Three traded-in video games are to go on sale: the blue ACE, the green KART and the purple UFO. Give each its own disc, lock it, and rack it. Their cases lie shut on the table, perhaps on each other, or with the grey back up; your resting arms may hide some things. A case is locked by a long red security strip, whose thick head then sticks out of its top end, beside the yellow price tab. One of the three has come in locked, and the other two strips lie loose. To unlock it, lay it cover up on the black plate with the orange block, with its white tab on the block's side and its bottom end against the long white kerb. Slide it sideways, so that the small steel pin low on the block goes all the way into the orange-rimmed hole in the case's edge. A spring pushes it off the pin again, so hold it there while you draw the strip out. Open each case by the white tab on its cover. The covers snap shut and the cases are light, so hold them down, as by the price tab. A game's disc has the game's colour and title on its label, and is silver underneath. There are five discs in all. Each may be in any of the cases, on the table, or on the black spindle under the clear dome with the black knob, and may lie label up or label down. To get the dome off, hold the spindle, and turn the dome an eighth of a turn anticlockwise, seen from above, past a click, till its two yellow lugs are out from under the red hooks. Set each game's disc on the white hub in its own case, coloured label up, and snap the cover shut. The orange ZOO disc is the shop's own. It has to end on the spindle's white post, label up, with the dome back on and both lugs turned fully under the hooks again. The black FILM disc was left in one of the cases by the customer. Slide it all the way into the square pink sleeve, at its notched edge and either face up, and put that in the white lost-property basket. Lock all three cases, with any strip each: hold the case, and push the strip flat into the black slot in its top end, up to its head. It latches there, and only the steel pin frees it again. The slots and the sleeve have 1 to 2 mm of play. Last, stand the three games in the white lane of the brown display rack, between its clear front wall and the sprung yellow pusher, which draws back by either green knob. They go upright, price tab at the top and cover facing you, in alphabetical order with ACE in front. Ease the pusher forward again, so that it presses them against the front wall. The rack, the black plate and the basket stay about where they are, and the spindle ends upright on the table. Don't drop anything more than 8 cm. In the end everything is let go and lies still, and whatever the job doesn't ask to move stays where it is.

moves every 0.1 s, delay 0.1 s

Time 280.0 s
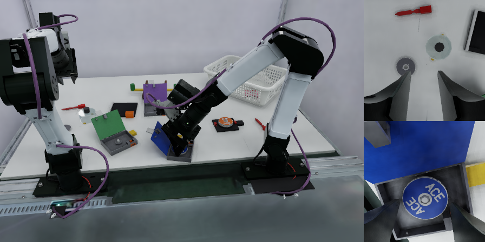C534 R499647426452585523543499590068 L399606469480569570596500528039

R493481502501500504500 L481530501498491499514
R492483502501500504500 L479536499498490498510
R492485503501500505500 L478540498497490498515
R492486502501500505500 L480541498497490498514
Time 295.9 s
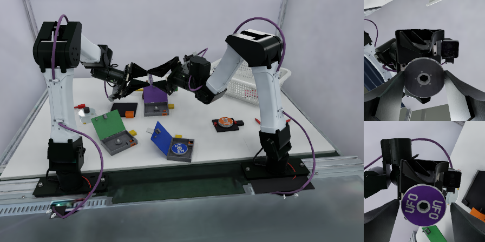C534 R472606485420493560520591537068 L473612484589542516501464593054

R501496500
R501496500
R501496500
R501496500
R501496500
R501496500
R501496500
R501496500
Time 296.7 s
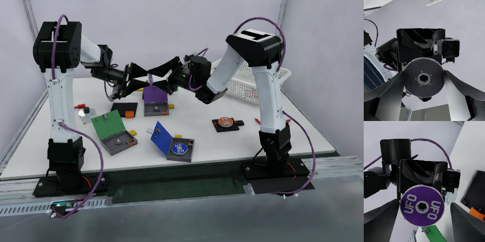C534 R473606486420493559520591537068 L473612484589542515501464593054

R501496500
R501497500
hold
hold
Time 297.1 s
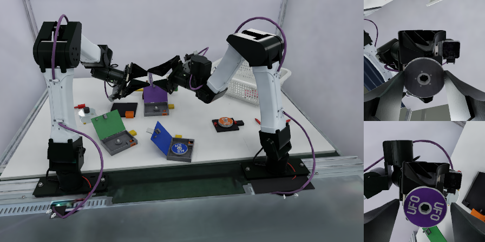C534 R473605486420492559519591538068 L473612484589542515501464593054

hold
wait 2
R500501500500500500460
R500501500500500500460
R500501500500500500460
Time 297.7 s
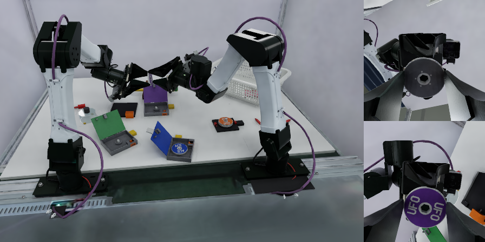C534 R473605486420493560520591538055 L473612484589542515501465594054

R500499499500500500460
R500500500500500500460
R500500500500500500460
L500500500500500500519
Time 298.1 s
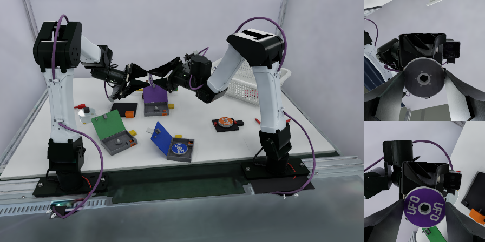C534 R473605486420493560520591538054 L473612484589542515501465594054

L500500500500500500519
L500500500500500500518
hold
hold
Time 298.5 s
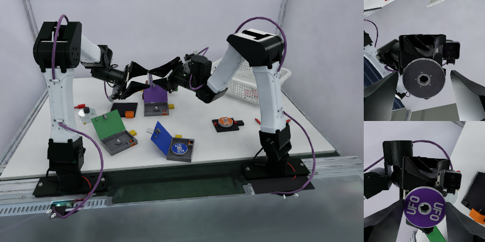C534 R473605486420493560520591538054 L473612484589543516501465594072

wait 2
L495500499
L489502498500501500500
R502503499497502495490 L483503498
R504507499495503490490 L479503498
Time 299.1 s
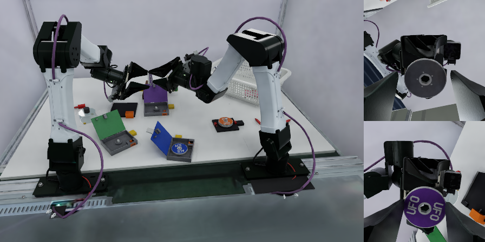C534 R473605486420493560520591538054 L471613484589543515501465593072

R505506498494505485490 L481496496499501499500
R505506497495505482490 L485490494498501498500
R505512500495506479490 L490480488498502497500
R504516502495506477490 L493474483499503497500
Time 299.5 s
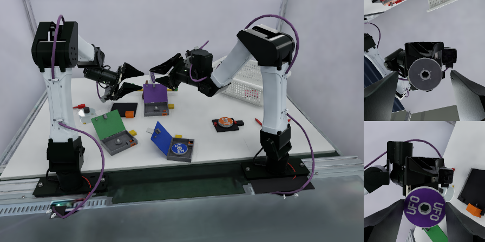C534 R475603485421502562529590533054 L465614484588545516501465594072

R502521504495506474490 L490468472500502497500
R502524504495506473490 L487462464502501497500
R503527505496506471490 L484461459503500496500
R504529504496505470490 L483468455502500496500
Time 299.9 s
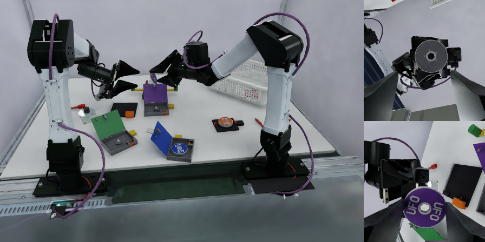C534 R475605486426519565547584529054 L461609479587546516501466594072

R505531505496504468490 L486480459500501495500
R505531505496504468490 L488487463499501495500
R505535505496503466490 L493490472499501495500
R505544505495502464490 L497489479500500496500
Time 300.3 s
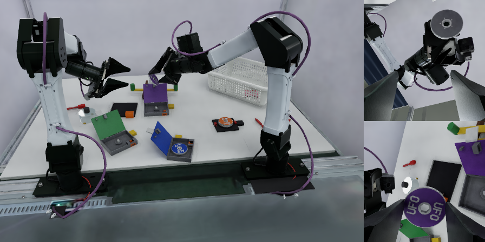C534 R475606488434536566565571526054 L455604470587546518499465594072

R506553505494501461490 L501488486501500496500
R508556504493500460490 L503489489501500496500
R509553504494499460490 L503490491501501496500
R509550503494498461490 L503491492500500496500
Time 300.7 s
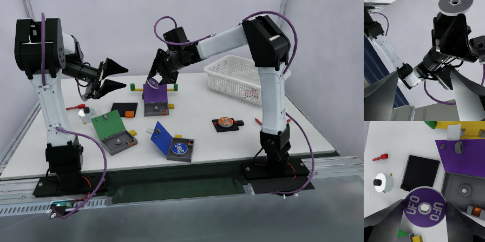C534 R474614491447555565582552524054 L454603468587546518499464593072

R509550504495496461490 L503491493500500496500
R509552504495496461490 L502492494500500496500
R507554505495495464490 L501493496500500497500
R507553505496495467490 L501496498
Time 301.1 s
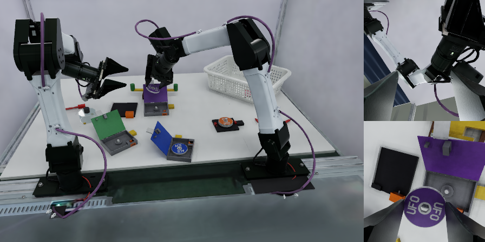C534 R472622495462569561593528525054 L454602466588544518499463593072

R508545502496496473490
R509539501497497478490
R508533500498498483490
R506529500499499487490
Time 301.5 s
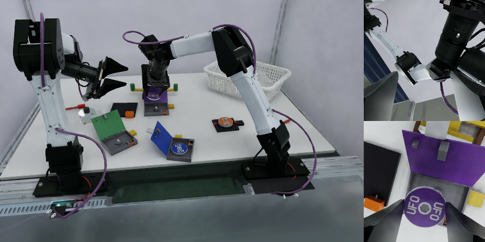C534 R471632498473577558595511529054 L454601466589543518498464593072

R505528500499499489490
R504527500499500490490
R503523499500500490490
R504522499500500491490
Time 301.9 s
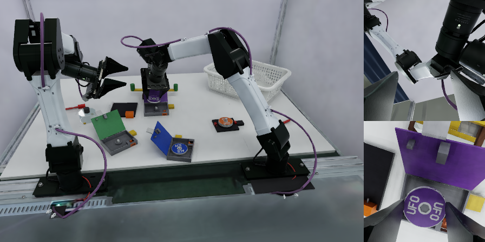C534 R471636498476579557595508530054 L454601466589543518498464593072

R506522497500500491490
R506523496499500492490
R506524496499500492490
R506524496499500492490
R506524496499500492490
R506524496499500492490
R506523496499500492490
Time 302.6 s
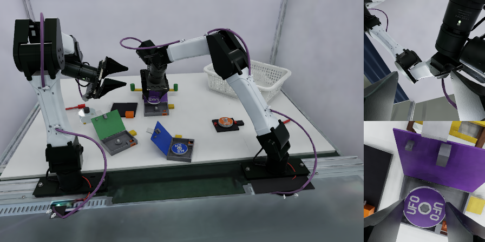C534 R471637499477579557595506530054 L454601466589543518498464593072

R505521496499500493490
R504513497499500495490
R504504498
R503499499
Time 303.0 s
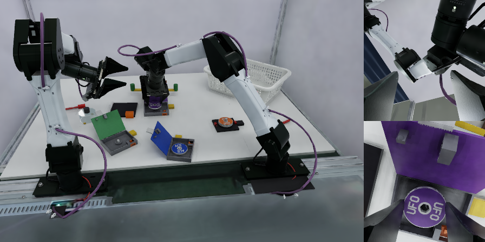C534 R472643498481581556595501530054 L454601466589543518498464593072

R503499500
R502499499
R501498500
R501498500
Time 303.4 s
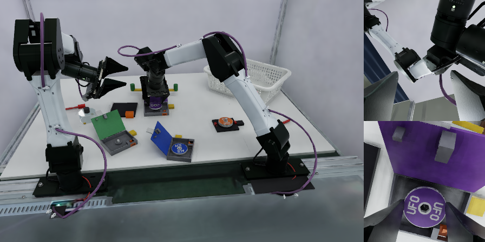C534 R473644498483581556595500530054 L454601466589543518498464593072

R500498500
R499497501
R499497501
R499497501
R499497501
R499500501
R500503501500500500490
R500504501
R501507501499500499490
R502510501
R502512500498500498490
R501512500
R501511499
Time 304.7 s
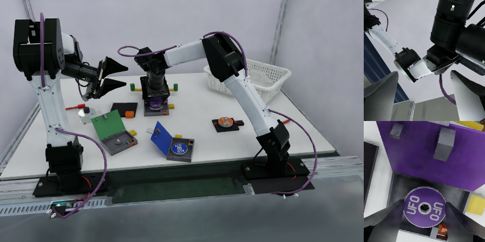C534 R473644497483581556595499530054 L454601466589543518498464593072

R500509500
R500508500
R500508500
R500507500
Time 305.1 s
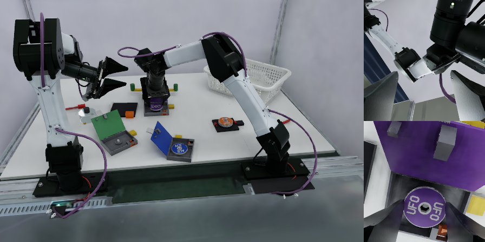C534 R473645497484582555595499530054 L454601466589543518498464593072

R500505500
hold
hold
hold
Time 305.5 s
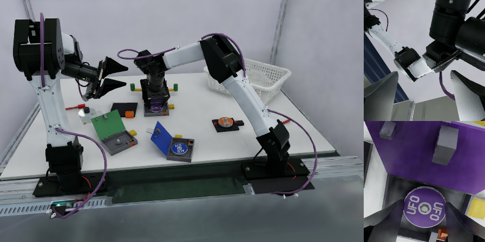C534 R473647497485582554595498530054 L454601466589543518498464593072

R500500500500500501515
R500500500500500501515
R500500500500500501514
hold
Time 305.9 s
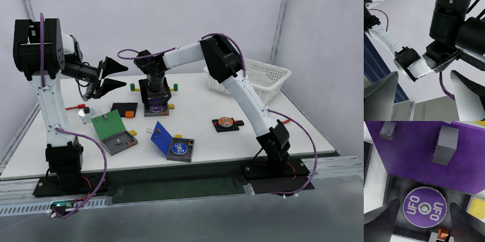C534 R473647497485583554595498530067 L454601466589543518498464593072

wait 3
R502496500500500500500
R503493498499500499500
R504485498
R504478497
R509468496499499498500
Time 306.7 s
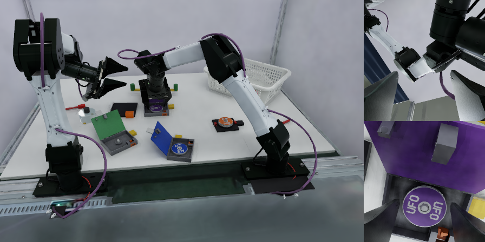C534 R474647497485583553595498530068 L454601466589543518498464593072

R512458497499498499500
R524452492498494498506
R534444488498491498506
R542447484498490499507
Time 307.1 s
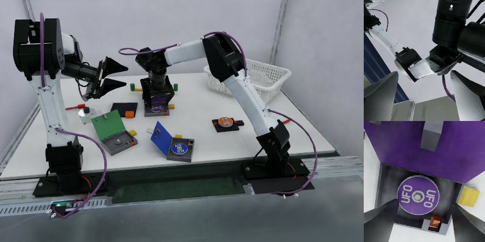C534 R478643495487586550594495533071 L454601466589543518498464593072

R547458479497490497500
R544474477495490496500
R543485476494490495500
R544491474494490495500
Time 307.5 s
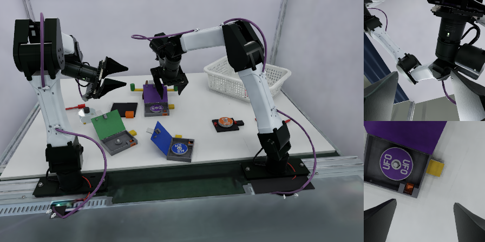C534 R491631491484587547592495540076 L454601466589543518498464593072

R545490474494490496500
R544487475495489497505
R543486477496489499506
R543489477496489499500
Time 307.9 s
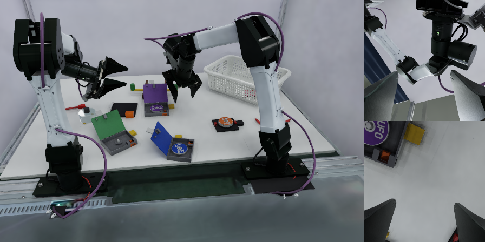C534 R504631485485590540588494547079 L454601466589543518498464593072

R543493476495489499500
R541495477496489499500
R540497477496489499500
R541500477496489500500
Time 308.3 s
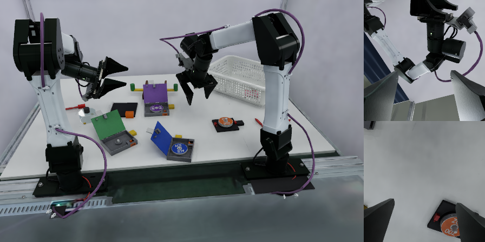C534 R518630479483592535584495554081 L454601466589543518498464593072

R540501478496489501500
R539503478497489501500
R525501484498491501500
R519503486499492502500
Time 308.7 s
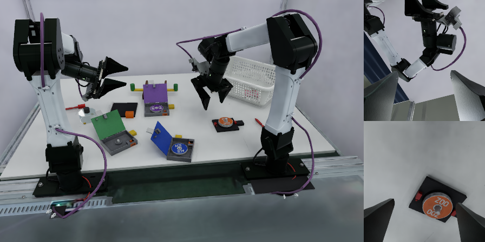C534 R532632473482594529580496559081 L454601466589543518498464593072

R515505489499494502500
R518508488499495502500
R517506490499496502500
R511502493501496503500
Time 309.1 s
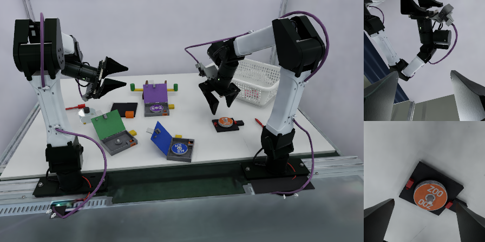C534 R539635469481595526578498563081 L454601466589543518498464593072

R506502495501497503500
R503503495501497502500
R502504496500498502500
R502505496
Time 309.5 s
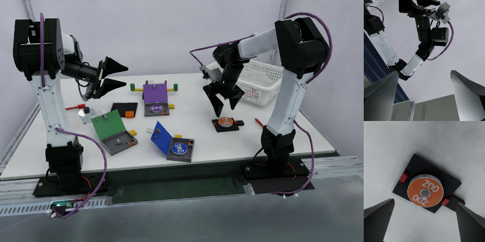C534 R542637468480595526577498564081 L454601466589543518498464593072

R502505496
R502505496
R501502496
R499499497
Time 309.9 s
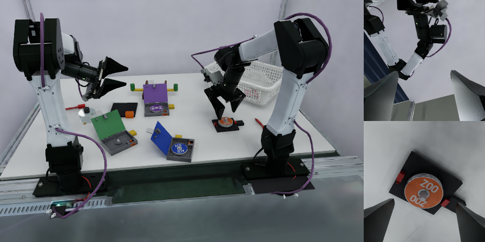C534 R543640467481595525577499564081 L454601466589543518498464593072

R498497498
R498496498
R498496497
R498497497
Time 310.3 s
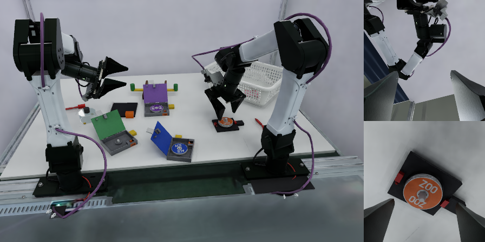C534 R544640467480595525577499564081 L454601466589543518498464593072

R498497497
R499499498
hold
hold
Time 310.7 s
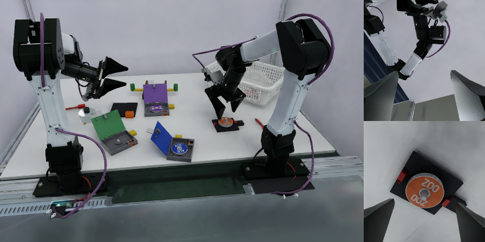C534 R543639467478594526576500565081 L454601466589543518498464593072

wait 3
R499505500
R499509501
R498511501501499500500
R497510502
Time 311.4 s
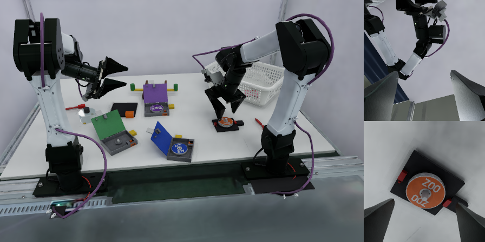C534 R543640466478594526576500565081 L454601466589543518498464593072

R497511502
R497511502
R498512501499499500500
R499513500
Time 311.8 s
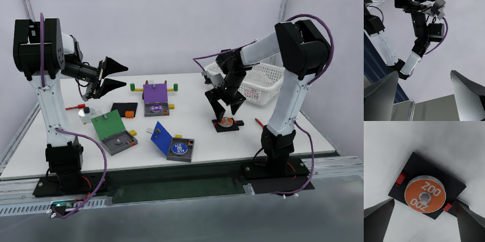C534 R543642466478594527576499565081 L454601466589543518498464593072

R498510501
R498508501
R498506501
R499506501
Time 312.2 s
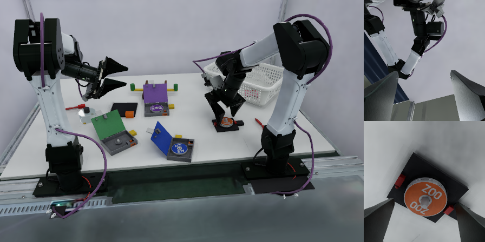C534 R543644466477594526576500565081 L454601466589543518498464593072

R499506500
R499505500
R499503500
hold
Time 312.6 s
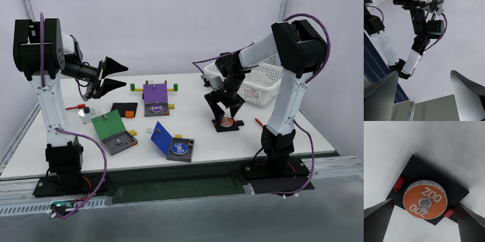C534 R543645466478594526576500565081 L454601466589543518498464593072

hold
hold
hold
R500499500500500500460
R500499500500501500460
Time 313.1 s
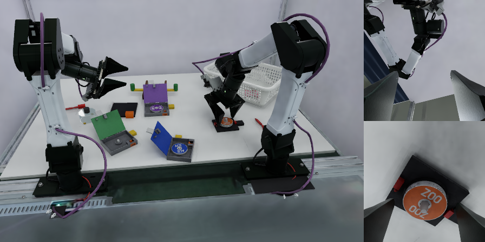C534 R543645466478594526576500565075 L454601466589543518498464593072

R500500500500501500460
R500499500500500500460
R500499500500501500460
R501500500500501500460
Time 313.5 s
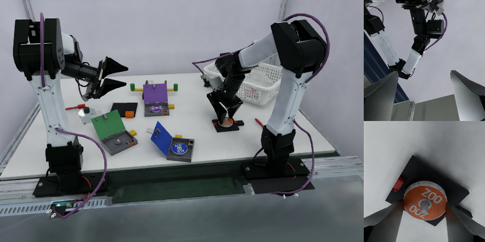C534 R543645466478594526576500565055 L454601466589543518498464593072

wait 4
R501496497499500499490
R502492495498500499490
R502484495
R503477496
R502470498
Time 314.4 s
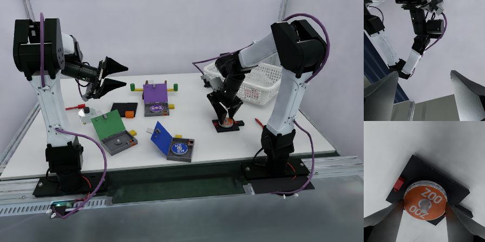C534 R543645465478595524576501565055 L454601466589543518498464593072

R500465501
R499469504502500501490
R498475504503500501490
R499482503
